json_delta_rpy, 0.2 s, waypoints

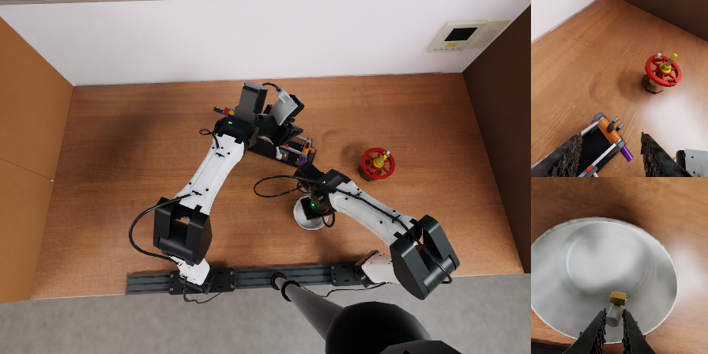R 192 -117 72, -4 -3 -100, 25 -97 2, 10. L 407 -51 250, 25 -80 -54, -88 -42 21, 40. Camera 29 56 949, 31 -2 -95, -5 -100 0

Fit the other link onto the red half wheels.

{"right": {"position": {"x": 49.5, "y": -27.5, "z": 37.2}, "rotation": {"roll": 1.9, "pitch": -2.6, "yaw": 6.8}, "grip": 0.00}, "left": {"position": {"x": 0.0, "y": 0.0, "z": 0.1}}}
